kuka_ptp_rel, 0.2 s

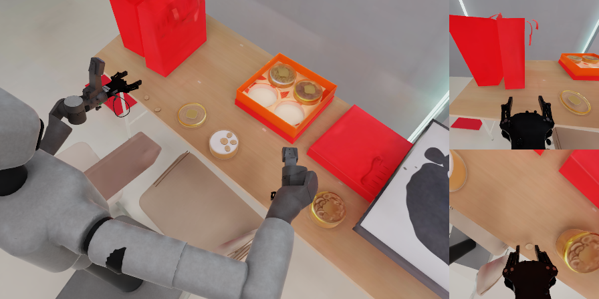R joints 73 78 -93 -82 58 52 28, 417 -479 45, 19 8 -98, 37 -93 0, 41. L joints 1 9 2 -103 -7 26 -6, 569 231 134, 96 -16 -25, -16 -99 1, 70. Camera -52 -515 1096, 45 25 -86, 47 -88 0

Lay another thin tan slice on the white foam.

R: PTP_REL {A1 -0.12, A2 0.20, A3 -0.60, A4 0.78, A5 -1.02, A6 -1.35, A7 1.30}
R: GRIP(41.3)
